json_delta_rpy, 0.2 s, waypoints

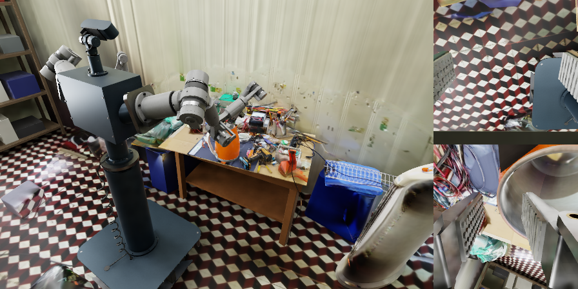R 577 -191 227, 20 49 -85, -91 -23 -34, 32. L 383 424 245, 2 0 -100, -3 -100 0, 81. Camera -555 -860 910, 70 47 -54, 56 -83 0

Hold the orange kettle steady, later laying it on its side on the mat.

{"right": {"position": {"x": 2.8, "y": -3.8, "z": -8.3}, "rotation": {"roll": -0.6, "pitch": 0.3, "yaw": -1.0}, "grip": 0.42}, "left": {"position": {"x": -0.1, "y": 0.1, "z": -0.5}}}
